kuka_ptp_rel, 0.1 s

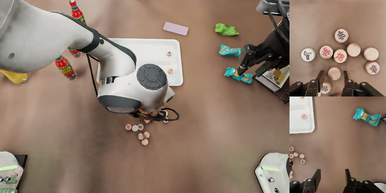R joints 23 -40 12 -154 11 115 29, 268 -317 289, -2 6 -100, -5 -100 -6, 50. L joints -42 34 -28 -118 28 145 -82, 200 -22 24, 0 0 -100, -12 -99 0, 41. Camera 0 0 700, 41 -2 -91, 0 -100 2

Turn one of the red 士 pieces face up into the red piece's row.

R: PTP_REL {A1 -0.36, A2 1.57, A3 -0.55, A4 1.34, A5 2.04, A6 -0.17, A7 1.72}
L: PTP_REL {A1 -0.03, A2 0.10, A3 0.05, A4 0.03, A5 0.06, A6 0.06, A7 -0.03}
L: GRIP(41.5)
